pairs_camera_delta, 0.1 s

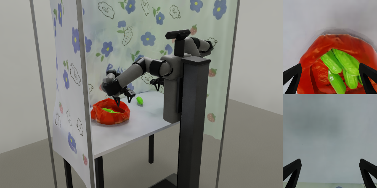R 156 -22 2025, 1 95 32, -63 -25 73, 89. L -119 63 1809, 2 94 34, -77 23 -60, 89. Camera 821, 0 -94 -34

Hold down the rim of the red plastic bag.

R: position x=-5 y=+1 z=-2 rotation rx=+0.1 ry=-1.7 rz=-0.2 grip=-29 | L: position x=-2 y=+2 z=-1 rotation rx=-0.1 ry=+0.4 rz=+0.1 grip=-39
